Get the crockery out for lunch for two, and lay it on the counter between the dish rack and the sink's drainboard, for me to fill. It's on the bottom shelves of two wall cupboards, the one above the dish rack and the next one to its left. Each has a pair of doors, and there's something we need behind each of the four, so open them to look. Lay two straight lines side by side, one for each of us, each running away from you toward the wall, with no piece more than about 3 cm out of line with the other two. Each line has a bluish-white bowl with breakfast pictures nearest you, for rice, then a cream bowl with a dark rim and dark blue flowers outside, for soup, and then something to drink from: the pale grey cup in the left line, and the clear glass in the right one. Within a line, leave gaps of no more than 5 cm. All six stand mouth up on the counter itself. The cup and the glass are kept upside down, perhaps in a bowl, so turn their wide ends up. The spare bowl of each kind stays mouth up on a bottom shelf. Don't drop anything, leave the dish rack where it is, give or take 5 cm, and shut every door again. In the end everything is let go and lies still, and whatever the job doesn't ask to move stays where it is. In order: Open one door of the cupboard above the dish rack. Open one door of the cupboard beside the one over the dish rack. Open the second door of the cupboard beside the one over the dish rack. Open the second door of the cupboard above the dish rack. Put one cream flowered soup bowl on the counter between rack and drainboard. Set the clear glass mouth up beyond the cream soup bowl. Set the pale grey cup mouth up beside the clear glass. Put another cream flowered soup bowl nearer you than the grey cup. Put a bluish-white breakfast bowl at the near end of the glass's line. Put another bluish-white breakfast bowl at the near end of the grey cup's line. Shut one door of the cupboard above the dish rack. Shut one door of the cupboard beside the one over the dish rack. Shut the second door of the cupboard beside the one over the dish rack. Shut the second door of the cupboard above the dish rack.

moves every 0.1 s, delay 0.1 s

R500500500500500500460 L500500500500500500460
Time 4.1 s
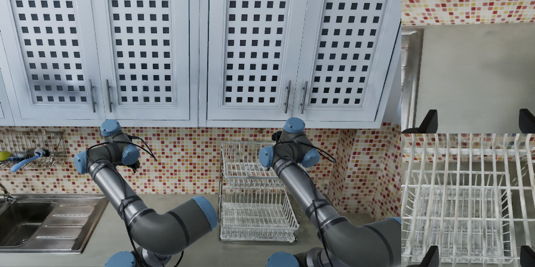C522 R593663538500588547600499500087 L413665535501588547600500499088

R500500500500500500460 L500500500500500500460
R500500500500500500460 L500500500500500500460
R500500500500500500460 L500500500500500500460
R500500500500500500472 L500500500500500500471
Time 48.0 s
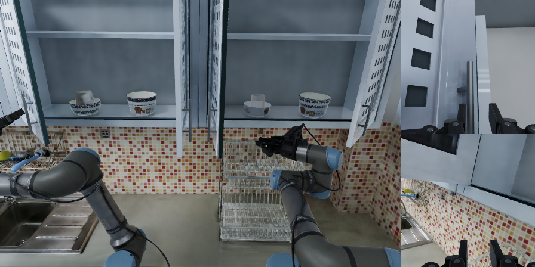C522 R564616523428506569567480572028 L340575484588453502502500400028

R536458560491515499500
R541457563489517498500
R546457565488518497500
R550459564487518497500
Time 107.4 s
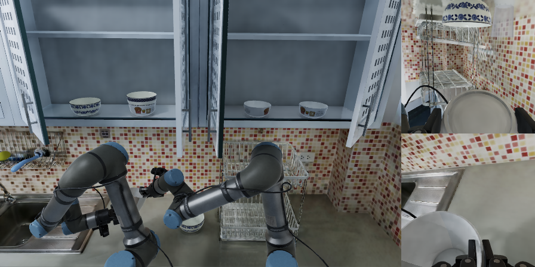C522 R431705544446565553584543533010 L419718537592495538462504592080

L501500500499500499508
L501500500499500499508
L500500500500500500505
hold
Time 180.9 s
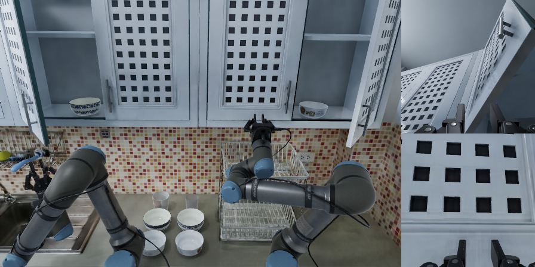C522 R568598549509460591600500490031 L333628496468409528590480538031

L461431531489483511500
L471434528490485510500
L484451520493490508500
L494476510497495504500
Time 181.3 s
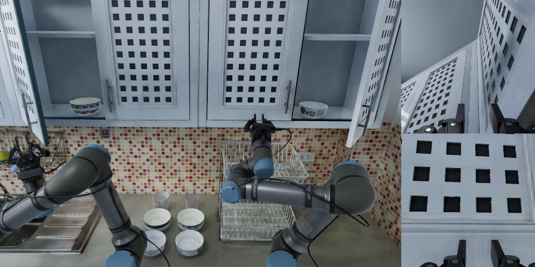C522 R568598549509460591600500490031 L320605506473410534582497557031

L499494502
hold
hold
hold
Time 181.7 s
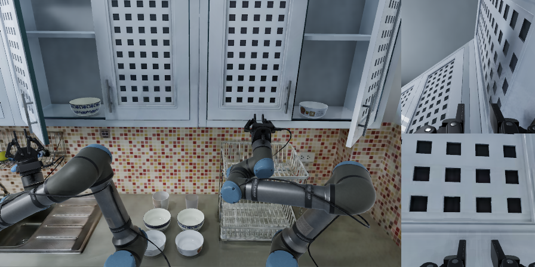C522 R568598549509460591600500490031 L319601508474410535581500559031

hold
R505501500
R517503499502503501500
R534507498505505503500
R550511495507507504500
R563516491508508504500
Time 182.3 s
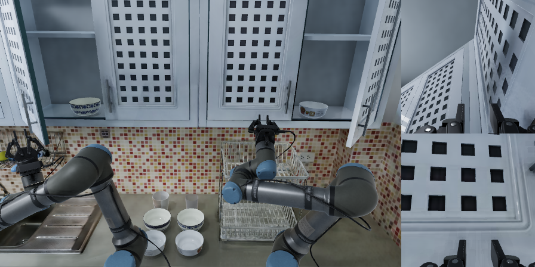C522 R575599549514458590599503486031 L319601507474410535581500559031

R571519485508509504500
R574523478508509504500
R571525472507508503500
R566527468506507503500
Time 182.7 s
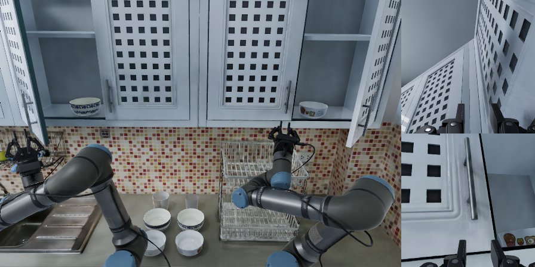C522 R601607544525450583597510476031 L319601507474410535581500559031

R559526466505506503500
R548524467503505503500
R535519473502503502500
R521513482
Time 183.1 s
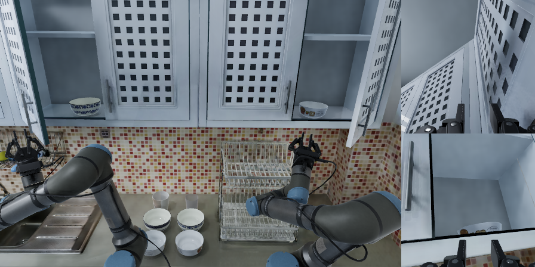C522 R622616533533447578594515470031 L319601507474410535581500559031

R510506492
R502502498
hold
hold
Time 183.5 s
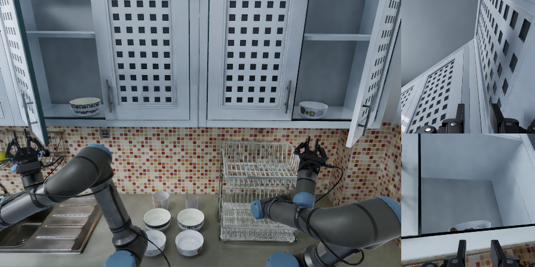C522 R626618530534446577594516470031 L319601507474410535581500559031

hold
R501500500500501501500
R506498499501502501500
R512496497503502501500
R519494495504502501500
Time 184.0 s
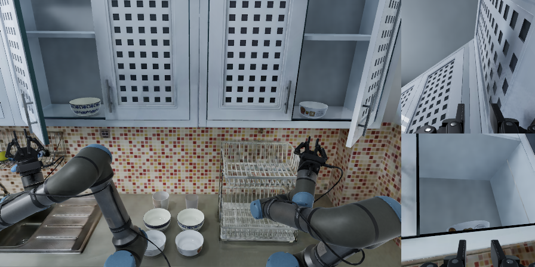C522 R627618530536446576593517468031 L319601507474410535581500559031

R525493493505503502500
R531493491506504502500
R537494489507504502500
R542497487506503502500
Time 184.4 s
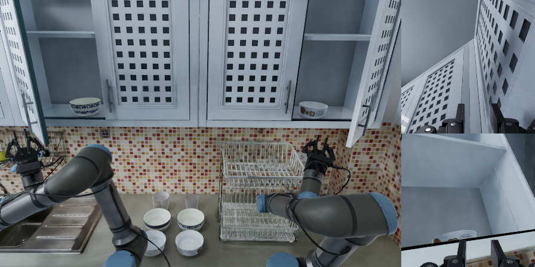C522 R636616528540442571592521466031 L319601507474410535581500559031

R546500484505503502500
R549504480504503502500
R550507477504504502500
R551509473504503503500
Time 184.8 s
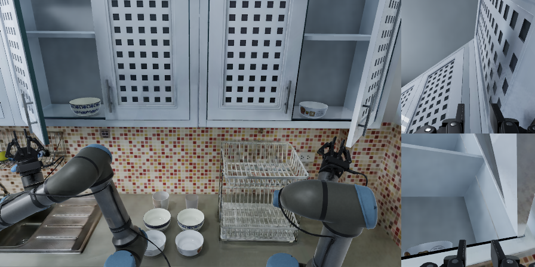C522 R653616522544439566590526464031 L319601507474410535581500559031

R549512471503503503500
R546513469502502503500
R540514471501503503500
R533512473501502503500
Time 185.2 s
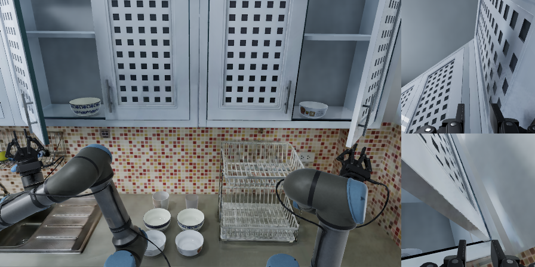C522 R671620512549439562587530461031 L319601507474410535581500559031

R525510478
R515506486
R507503494
R502501499
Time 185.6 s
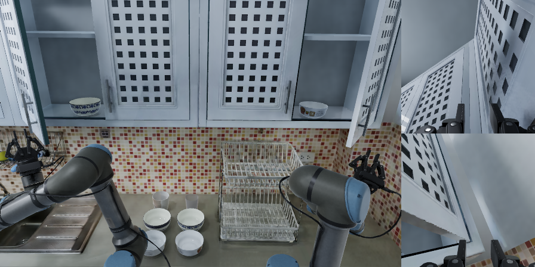C522 R680624506551440561586532460031 L319601507474410535581500559031

hold
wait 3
R500494501502499499500
R499480505504494495500
R498463509507487490500
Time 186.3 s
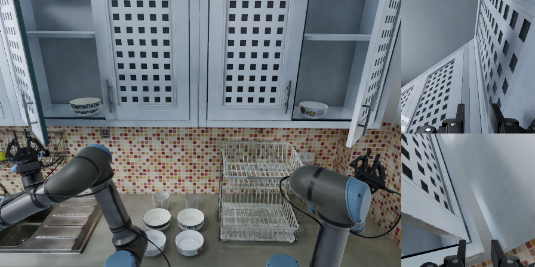C522 R680622506550438561587532462031 L319601507474410535581500559031

R497453511507482485500
R496454510506479483500
R495463507502480482500
R496475504498482482500
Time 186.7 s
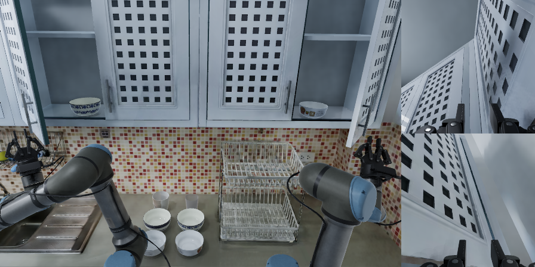C522 R679606509523426563597518485031 L319601507474410535581500559031

R498487502495487485500
R500495501495492490500
R500500501497496496500
hold
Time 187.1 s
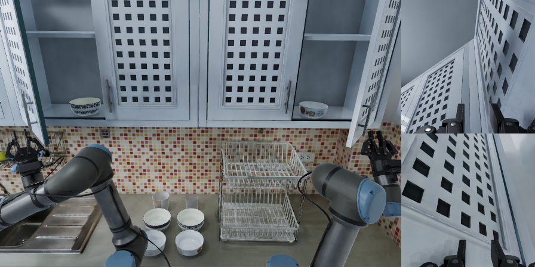C522 R678601510500427568600500500031 L319601507474410535581500559031

hold
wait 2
R496500504 L505500504499501500500
R492500508498500500500 L510500508
R488499511 L514500511499503499500
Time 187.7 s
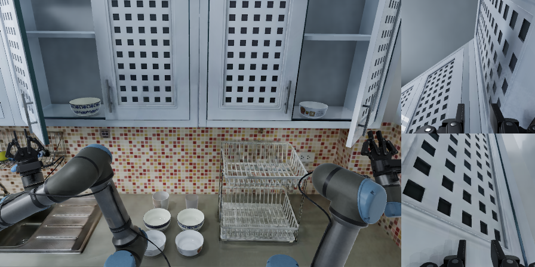C522 R677602511500427569600500501031 L319601508474410536581500559031

R487499511497500500500 L514500511
R487499511 L513499510499503499500
R488500510497500500500 L513500510
R488500511496500500500 L513500510498503499500
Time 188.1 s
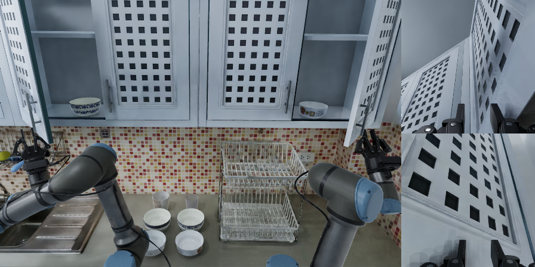C522 R673602515500429571600500501031 L324601512474411537583500556031

R488500512495499500500 L513500511498503499500
R487499513494499500500 L513499512498504499500
R488499512494499500500 L513499512498504499500
R488499512494499500500 L513500512498505499500
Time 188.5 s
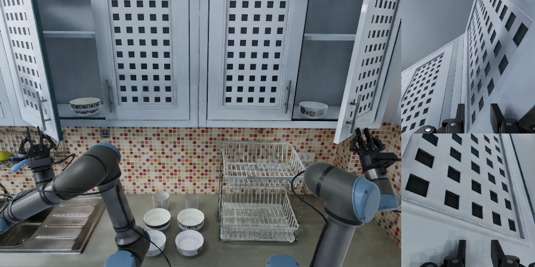C522 R669602519499434575600500501031 L328601516475412540585500553031

R489500511495499500500 L513500512497504499500
R489500512495499500500 L512500512497504499500
R489500513494499500500 L512500513497504499500
R489499514494498500500 L511500513498504499500
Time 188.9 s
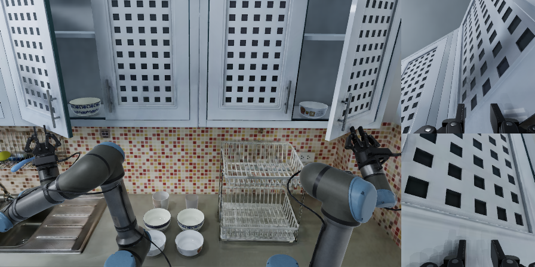C522 R665602523498439580600500502031 L332601520476414544587500549031

R489500513494497500500 L511500514498504498500
R490500513495497500500 L511500514497504498500
R490500513495498500500 L511500514497504499500
R491499514495498500500 L510500514497504499500
